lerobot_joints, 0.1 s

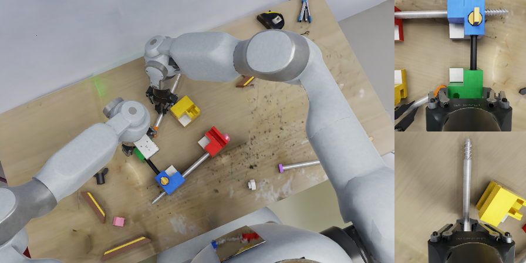R joints 11 88 -101 50 -149 -9 53, 492 6 31, -19 17 -97, -73 -69 2, 13. L joints 3 -58 72 -87 27 -8 65, 420 102 38, 0 1 -100, -27 96 1, 66. Camera 145 41 1239, 20 -9 -98, -42 -91 0
{"right_j1.pos": 11.1, "right_j2.pos": 87.9, "right_j3.pos": -101.5, "right_j4.pos": 49.8, "right_j5.pos": -148.8, "right_j6.pos": -9.3, "right_j7.pos": 52.7, "right_grip.pos": 13, "left_j1.pos": 3.3, "left_j2.pos": -58.0, "left_j3.pos": 72.0, "left_j4.pos": -86.7, "left_j5.pos": 26.8, "left_j6.pos": -7.8, "left_j7.pos": 65.5, "left_grip.pos": 65}

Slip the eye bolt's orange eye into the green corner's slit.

{"right_j1.pos": 11.2, "right_j2.pos": 87.8, "right_j3.pos": -101.1, "right_j4.pos": 50.9, "right_j5.pos": -148.3, "right_j6.pos": -7.8, "right_j7.pos": 52.0, "right_grip.pos": 7, "left_j1.pos": 3.3, "left_j2.pos": -58.0, "left_j3.pos": 72.0, "left_j4.pos": -86.7, "left_j5.pos": 26.8, "left_j6.pos": -7.8, "left_j7.pos": 65.5, "left_grip.pos": 25}
